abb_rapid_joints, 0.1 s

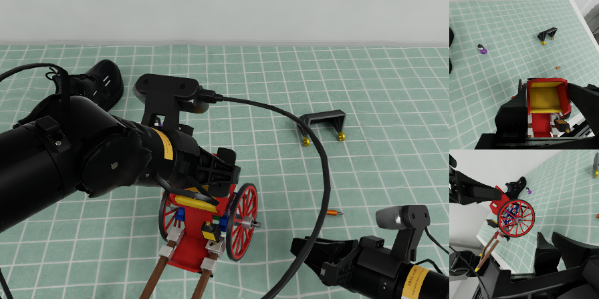R joints 39 72 -14 -20 -33 57, 219 -66 109, 56 71 -42, 37 -67 -64, 24. L joints -40 77 -60 3 39 -23, 289 76 198, 47 -36 -81, -37 -91 19, 72. Camera 12 52 577, 63 -1 -77, -1 -100 1
T_ROB_R: MoveAbsJ [39.3,71.5,-14.0,-19.8,-33.0,57.4], vmax, fine, tool0;
T_ROB_R: g_MoveTo 24.2;
T_ROB_L: MoveAbsJ [-40.2,77.1,-60.4,3.3,39.0,-22.8], vmax, fine, tool0;
T_ROB_L: g_MoveTo 71.9;

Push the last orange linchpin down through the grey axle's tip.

T_ROB_R: MoveAbsJ [38.4,71.9,-17.8,-17.4,-22.6,46.2], vmax, fine, tool0;
T_ROB_R: g_MoveTo 21.8;
T_ROB_L: MoveAbsJ [-40.3,76.8,-60.3,3.8,38.1,-22.9], vmax, fine, tool0;
T_ROB_L: g_MoveTo 30.6;
